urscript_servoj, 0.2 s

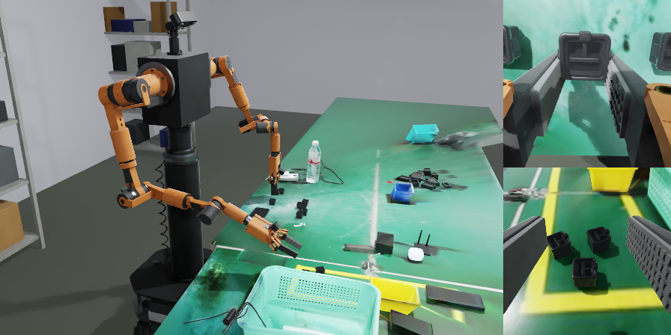R joints 102 -88 -81 -75 20 24 -23, 623 -343 105, 91 -1 -41, 0 -100 1, 55. L joints -104 -66 152 -113 -23 97 -65, 353 282 39, 1 0 -100, 0 -100 0, 28. Camera 935 -1682 909, -32 88 -34, 94 34 0
servoj([1.7883, -1.5353, -1.4210, -1.3062, 0.3574, 0.4108, -0.4011]) # right
rq_move(63) # right
servoj([-1.8110, -1.1529, 2.6582, -1.9656, -0.4049, 1.6883, -1.1429]) # left
rq_move(156) # left

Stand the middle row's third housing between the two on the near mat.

servoj([1.7893, -1.5388, -1.4187, -1.3009, 0.3529, 0.4125, -0.4008]) # right
rq_move(60) # right
rq_move(190) # left
